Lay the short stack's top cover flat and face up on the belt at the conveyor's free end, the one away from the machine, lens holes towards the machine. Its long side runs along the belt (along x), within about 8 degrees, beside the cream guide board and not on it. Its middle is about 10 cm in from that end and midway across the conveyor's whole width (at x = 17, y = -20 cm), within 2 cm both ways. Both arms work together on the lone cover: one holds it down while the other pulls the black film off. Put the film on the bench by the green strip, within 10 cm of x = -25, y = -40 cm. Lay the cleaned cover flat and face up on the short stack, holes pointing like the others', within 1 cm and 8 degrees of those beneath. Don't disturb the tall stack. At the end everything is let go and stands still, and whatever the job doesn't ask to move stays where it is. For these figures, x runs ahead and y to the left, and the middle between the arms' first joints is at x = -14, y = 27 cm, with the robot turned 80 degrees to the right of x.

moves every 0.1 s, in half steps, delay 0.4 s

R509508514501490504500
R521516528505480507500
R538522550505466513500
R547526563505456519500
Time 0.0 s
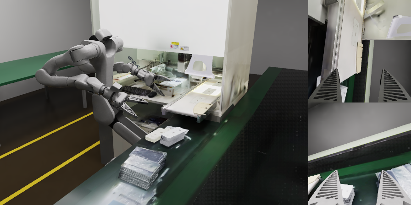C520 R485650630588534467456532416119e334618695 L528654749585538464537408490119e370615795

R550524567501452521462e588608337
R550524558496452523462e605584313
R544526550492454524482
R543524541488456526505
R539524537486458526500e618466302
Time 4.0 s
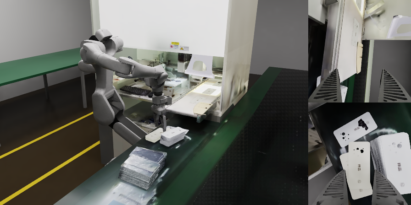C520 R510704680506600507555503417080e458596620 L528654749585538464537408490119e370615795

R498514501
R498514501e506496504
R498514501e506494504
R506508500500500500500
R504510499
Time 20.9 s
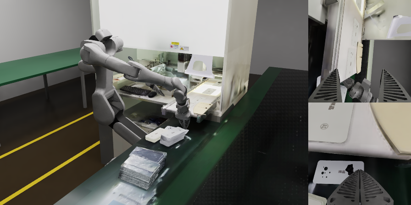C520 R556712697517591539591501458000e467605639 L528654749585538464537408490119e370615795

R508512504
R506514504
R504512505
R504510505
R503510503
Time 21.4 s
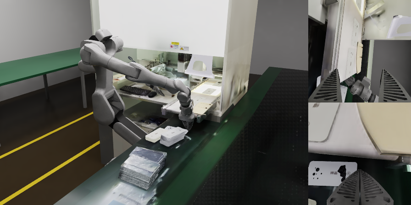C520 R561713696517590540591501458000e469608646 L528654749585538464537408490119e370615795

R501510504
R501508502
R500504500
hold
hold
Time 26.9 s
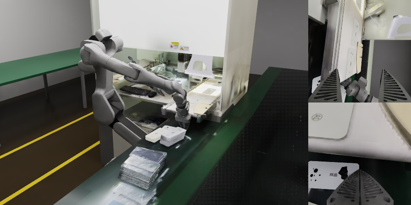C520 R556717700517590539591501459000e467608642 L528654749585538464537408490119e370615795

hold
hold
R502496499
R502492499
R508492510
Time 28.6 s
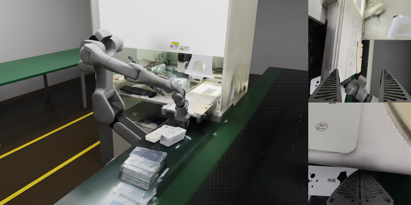C520 R554717705519590539591499459000e467608642 L528654749585538464537408490119e370615795

R500502500
R505500496
R505500496
hold
hold
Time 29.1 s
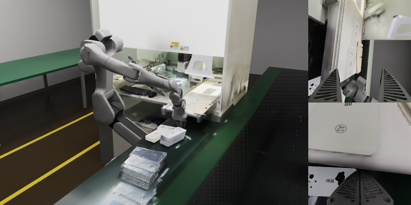C520 R551717707519590540591499459000e466608639 L528654749585538464537408490119e370615795

hold
R496498501
R493498503
R488498502
R485498501
R480498503
R477498507
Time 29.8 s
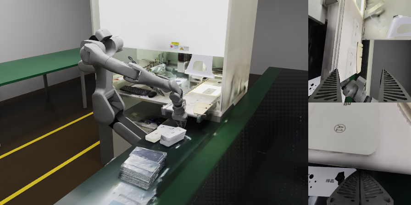C520 R551717707519590540591499459000e466608639 L528654749585538464537408490119e370615795

R475498507
R477498507
R477498507
R477498507
R477498507
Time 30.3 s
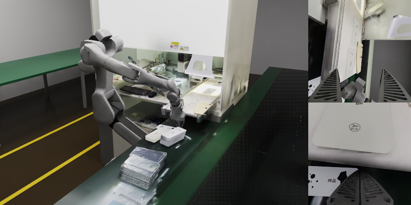C520 R547717708519590539591498459000e465607636 L528654749585538464537408490119e370615795

R477498507
R482498504
R490498502
R488498502
R486498503
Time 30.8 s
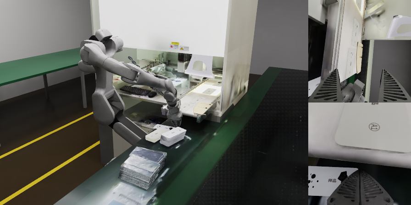C520 R542717710519590539591499459000e464607633 L528654749585538464537408490119e370615795

R488498502
R489500504
R487500505
R484500504
R486500503
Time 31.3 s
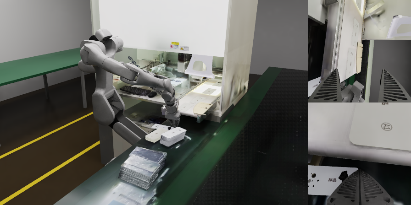C520 R539717711519590539591498459000e463607632 L528654749585538464537408490119e370615795

R490500502
R494500500
R494500500
R496500500
R496500500
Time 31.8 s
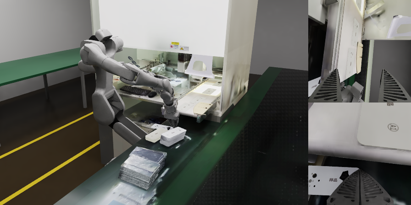C520 R538716711519590539591498459000e462607631 L528654749585538464537408490119e370615795

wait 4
R500496500
R500490500
R498480494
R499468485
R486460480499494498500
R472458476499488498500
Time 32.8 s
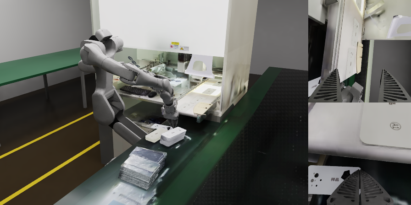C520 R536716711518590539591500459000e462607630 L528654749585538464537408490119e370615795

R445452472496472495500
R425440470497460491500
R429444482497456486540
R439456491496456482540
R445470501492456479540e476472470
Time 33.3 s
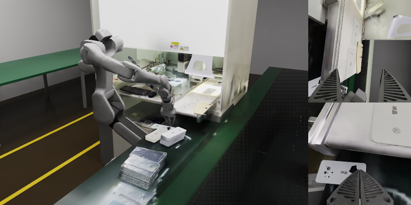C520 R529709708514590540594500466000e459601624 L528654749585538464537408490119e370615795

R452476507492456479540e482478479
R450488514491458482540
R458492518489458481525
R466496523486456480509
R469500526485456478500
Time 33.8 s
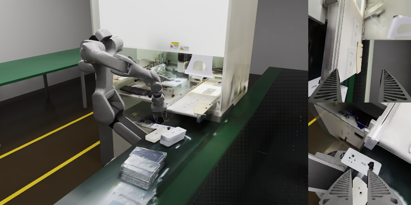C520 R511701705510591540599487505053e453590613 L528654749585538464537408490119e370615795

R473506529484456480500
R477510530482458481500
R486514531478458482500e549488552
R488518532475458486500e557490566
R496522534472458489500
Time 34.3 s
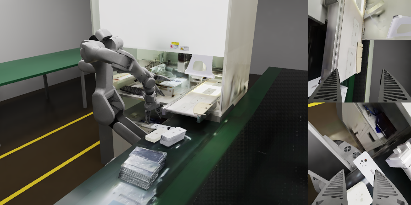C520 R500701709512594533587474542085e456585614 L528654749585538464537408490119e370615795

R506526532471460492500
R523528532467462497500
R530530534465464504500
R532518533472474506500
R524512525481484507500
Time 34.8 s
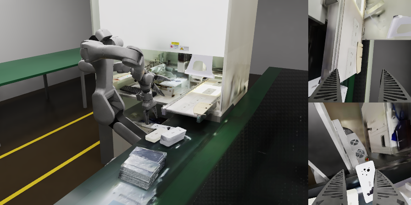C520 R497706716514597517563478574085e468582630 L528654749585538464537408490119e370615795

R512508515491492505500
R503502509
R500500506
R500500504
R500500504
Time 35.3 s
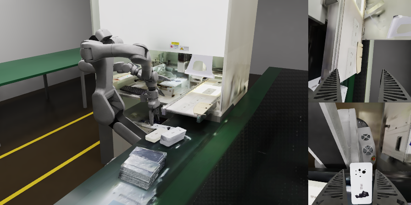C520 R503711721508600496546500589085e477582653 L528654749585538464537408490119e370615795

R501498504
hold
hold
hold
hold
R500504500
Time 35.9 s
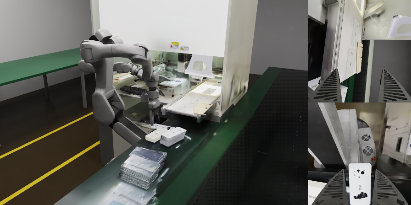C520 R503712721507600496545500589085e478583655 L528654749585538464537408490119e370615795

R502508499
R502512499
R502514499501498497500
R502516499
R499514498e495524493
R501514497e495526493
R499514498
R503514497
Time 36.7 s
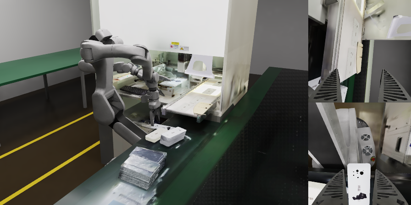C520 R504713722508600497545499589085e478584655 L528654749585538464537408490119e370615795

R503512497
R501512497
R500510500
R501510497e496518495
R501508497e495520493
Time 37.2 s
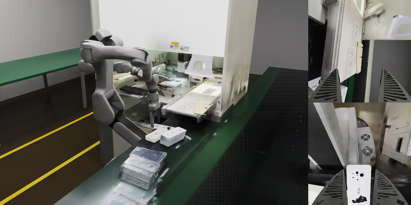C520 R504716722508600497545499589085e477588654 L528654749585538464537408490119e370615795

R497508499
R499506498
R503502497
R503502497500500500478
R503502497500500500478
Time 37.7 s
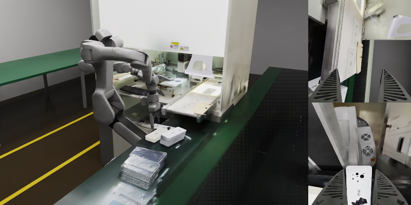C520 R503718722508600497544499590085e476590654 L528654749585538464537408490119e370615795

R502502499500500500491
hold
hold
R500500500
R500500500500500500506
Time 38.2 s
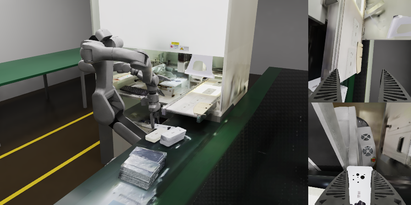C520 R504718722508600497544499590068e476591654 L528654749585538464537408490119e370615795

R500498500
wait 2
R500496500
R500492500
R500490500
R501488497
R499486496
R499486496
R499488498e499502492
R501492497e497504493
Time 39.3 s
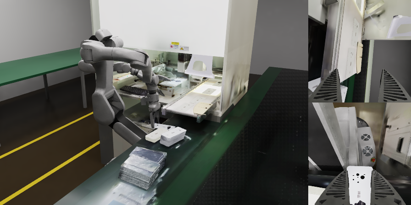C520 R503717722508600497544499590068e476591653 L528654749585538464537408490119e370615795

hold
hold
hold
hold
hold
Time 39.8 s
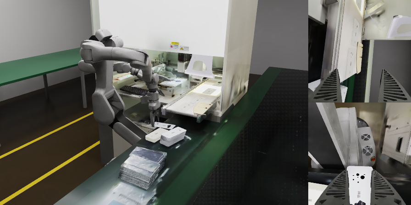C520 R504714721508600497544499590068e476590652 L528654749585538464537408490119e370615795

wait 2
R498494501
R498488501
R498478501 Le510494543
R497472497 Le513492559
R493462477500498500500
R492456456500494500500
R486446428501494502500 Le512492544
R481438409501494502500 Le515490552
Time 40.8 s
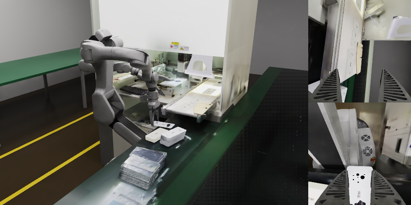C520 R502712722508600497544499590068e476588650 L528654749585538464537408490119e371615798

R479442397
R479446397
R473456395502506499500
R473462393503508501500e424462405 Le510494528
R471472393503510501500e415474410 Le510496528
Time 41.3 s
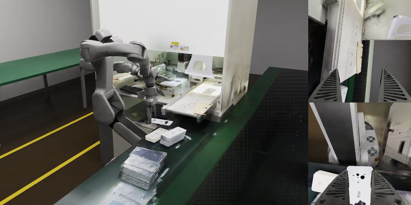C520 R497700707506600498540500592068e472576636 L528654749585538464537408489119e373614806

R468482390501514502500
R467496395502516499500
R469506399502518499500
R467526406503518501500 L500500500500500500460
R471542411503520501500e410528454 L500500500500500500460
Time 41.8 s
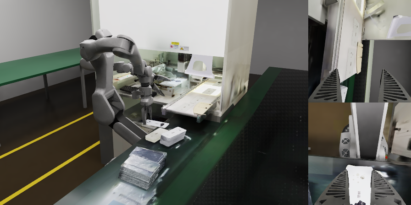C520 R489692680505600498545500589068e455566614 L528654749585538464537408489119e374613809

R475568428503520501500e438548470 L500500500500500500460
R475592443503518503500 L500500500500500500460
R480582469503512503500 L500500500500500500460
R486564486501508502500 L500500500500500500460
R492542495 L492510479506508498473
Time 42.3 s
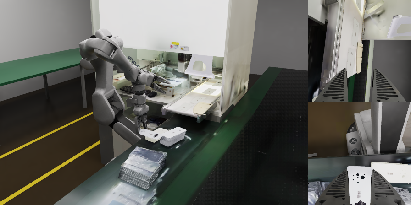C520 R481699655504600498558499582068e434567600 L528654749585538464537408489070e374613809

R493528498 L483522459511518496494
R499518498 L468542425519532493500
R501512497 L457552403524542491500
R502508499 L452554390526546490500
R502506499 L452552388526546488500
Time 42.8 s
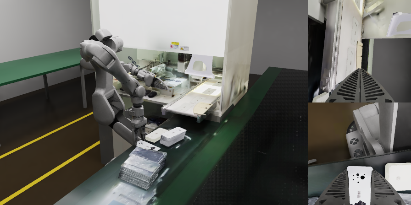C520 R477715649503600499564499577068e431576599 L527655746584538462535407486000e375614811

R504504499500500500514 L450552389525546486500
R504502499500500500514 L450552389524544485500
R503500501500500500509 L451550390524544485500
L453550392524544485500
R501490502 L453552392526544484500
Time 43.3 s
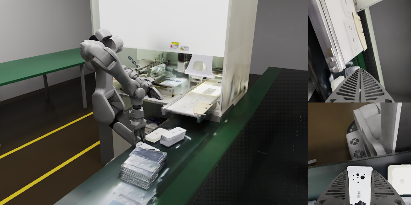C520 R477717649503600499564499577070e432577599 L515667721570542442517411457000e386619819

R501480502 L454552393526544484500
R517466489499500498500 L457552396525544482500
R532456477496502495500 L462552397526544479500
R555470458493504494500 L465554400526544479500
R570486448493506494500 L467552401525542480500
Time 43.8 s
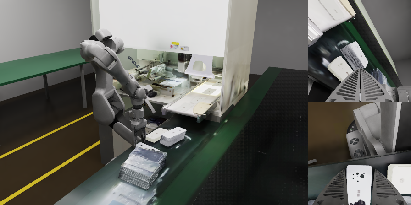C520 R477716649503600499564499577080e432576599 L500681692549548428486422439000e405633820

R576496440493506494462e508510504 L471552404524542478500
R575500442493504494462e510514503 L474552407524542478500
R550506451494504496481 L479556416526540478500
R537506463495502498505 L483556419524540478500
R521502482 L498544443519532482500
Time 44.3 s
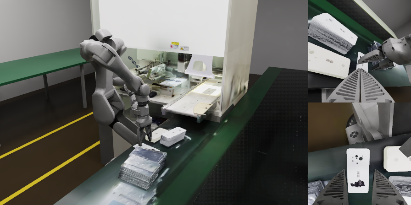C520 R489710641507600495566500575071e432573599 L485695665526559424451441437000e430648809

R507500495 L512530468511522485500
L512514487505510492500
L510506498
L509502501
L509502501
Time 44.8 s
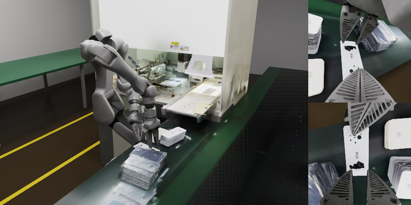C520 R500710631510599490568500573042e435575600 L476709646511570430424461449000e452654789

L509502501
L507502502
L505500502
L504500500
L504500500
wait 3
L500506500
L500512500
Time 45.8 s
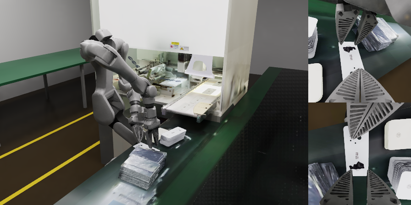C520 R500710631510599491568500573042e435575600 L477711645511571431421464450000e456654787

L497514499
L497512497
L497514497
L497516497
L497512499
L497508499
L496508500
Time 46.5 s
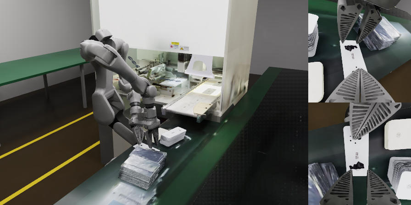C520 R500710631510599491568500573042e435575600 L478714646512571431421464450000e456653787

L496506501
L496504501
L496502501
L496502501
L496500501
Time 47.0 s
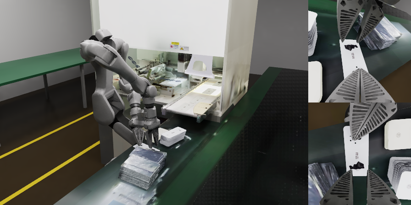C520 R500710631510599491568500573042e435575600 L478715645512571430421464450000e457653788

L496500501
L496502501
L496504501
L496504501
L496504501
L496506501
R499504503 L496506501
R499510503 L496504501
R499512503 L496502501
R500510500 L496502501
R500510500 L496500501
R500512500499500498500
R500512500
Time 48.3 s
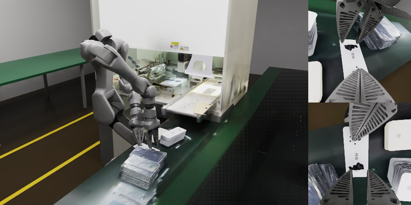C520 R499711632509599491568500573042e435576600 L478715645512571431421464450000e457653788

R496510501
R496512501 L496502501
R496514501 L496504501
R497512499 L496504501
R499510496 L498504501
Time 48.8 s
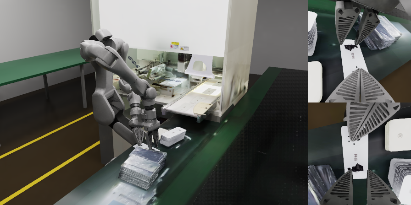C520 R500713632510599491568500573042e436577601 L478715645512571431421464450000e457653788

R500506496 L498504501
R500506496 L498504501
R499506496 L496504501
R499504498 L496504501
R499504498 L498504501
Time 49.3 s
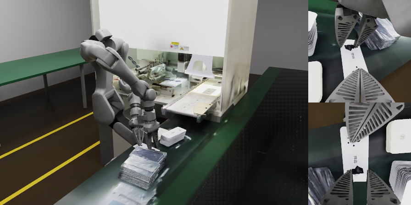C520 R499716633510599491568500573042e436578601 L478715645512571431421464450000e457653788

R499506498 L498504501
R500506496 L498504501
R500504496 L498504501
R500500500 L498504501
L496504501
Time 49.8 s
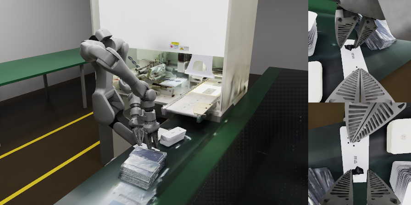C520 R499716633510599491568500573042e436578601 L478715645512571431421464450000e457653788

R500498500 L496504501
L498504501
R499502498500500500470 L498504501
R499504498500500500470 L498504501
R497504499500500500486 L498504501
R497502499500500500495 L498504501
R497502499500500500494 L498504501
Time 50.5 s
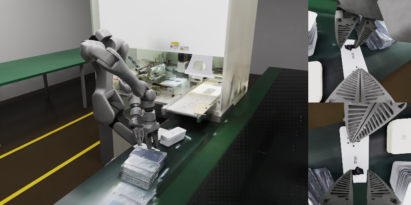C520 R499716633510599491568500573034e437579601 L478715645512571431421464450000e457653788

R498502501500500500494 L496502501
R498498501500500500504
R497496499
R499488498
R499482498
R499472498
R497466499
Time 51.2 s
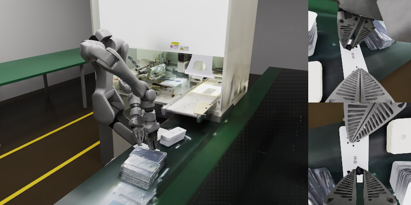C520 R499717633510599491568500573018e436578601 L478715645512571431421464450000e457653788

R497476499
R497490499
R495498498
R495500498
R495500498
